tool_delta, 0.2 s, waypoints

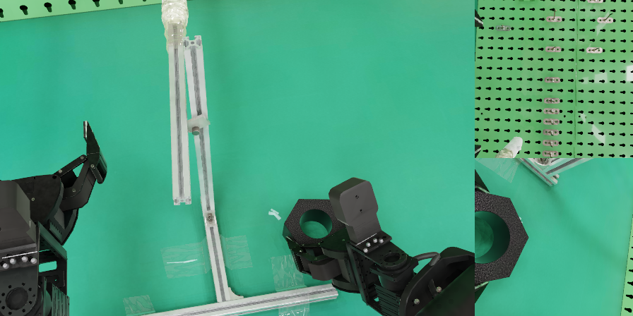R 122 800 369, -38 63 67, 87 0 49, 85. L -235 524 373, -19 -8 98, 98 -3 19, 112. Camera 847, 0 85 53, 100 0 0

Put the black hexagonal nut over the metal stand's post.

R504502495499500500459
